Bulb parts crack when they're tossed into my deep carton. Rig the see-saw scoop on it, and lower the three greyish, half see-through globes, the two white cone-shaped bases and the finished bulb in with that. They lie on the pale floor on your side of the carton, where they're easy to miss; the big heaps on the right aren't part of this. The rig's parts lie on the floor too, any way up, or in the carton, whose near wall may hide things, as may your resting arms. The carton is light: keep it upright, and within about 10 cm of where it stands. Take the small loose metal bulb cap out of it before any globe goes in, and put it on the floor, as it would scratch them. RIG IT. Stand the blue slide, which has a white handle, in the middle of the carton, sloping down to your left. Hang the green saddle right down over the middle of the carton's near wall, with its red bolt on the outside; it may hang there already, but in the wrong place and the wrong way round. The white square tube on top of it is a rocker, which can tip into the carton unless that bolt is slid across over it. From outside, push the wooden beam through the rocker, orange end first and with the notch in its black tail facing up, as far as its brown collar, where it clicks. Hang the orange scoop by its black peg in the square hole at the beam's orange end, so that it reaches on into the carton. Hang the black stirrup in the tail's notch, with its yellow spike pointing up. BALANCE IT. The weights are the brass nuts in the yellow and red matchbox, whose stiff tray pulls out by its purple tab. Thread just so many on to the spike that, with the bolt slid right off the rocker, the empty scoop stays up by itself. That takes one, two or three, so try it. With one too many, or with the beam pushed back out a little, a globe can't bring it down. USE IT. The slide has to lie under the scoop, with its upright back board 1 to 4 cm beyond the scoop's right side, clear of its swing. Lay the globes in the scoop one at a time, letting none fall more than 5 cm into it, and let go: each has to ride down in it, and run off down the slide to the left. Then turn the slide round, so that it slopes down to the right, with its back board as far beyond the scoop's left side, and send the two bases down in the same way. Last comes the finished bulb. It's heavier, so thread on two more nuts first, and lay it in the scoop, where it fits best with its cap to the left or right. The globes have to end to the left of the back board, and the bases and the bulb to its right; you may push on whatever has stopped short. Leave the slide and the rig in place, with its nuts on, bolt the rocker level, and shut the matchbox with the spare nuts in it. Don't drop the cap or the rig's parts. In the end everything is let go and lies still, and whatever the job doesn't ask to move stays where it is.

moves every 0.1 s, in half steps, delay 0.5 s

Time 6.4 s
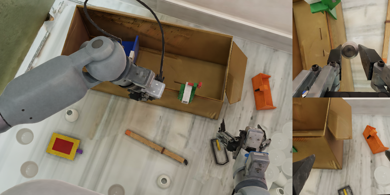C573 R575747305512558580599502484102e565688155 L516753321540592501460518410025e406685279

L514622472496504501490
L505610484497506503490
L502576493
L502546499
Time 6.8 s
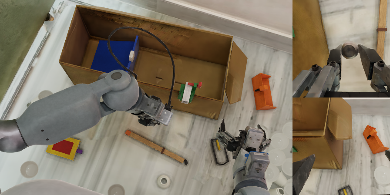C573 R575747305512558580599502484102e565688155 L521778311538592499456517412025e412692272

L506516506
L510502503
L509498501
L509498501
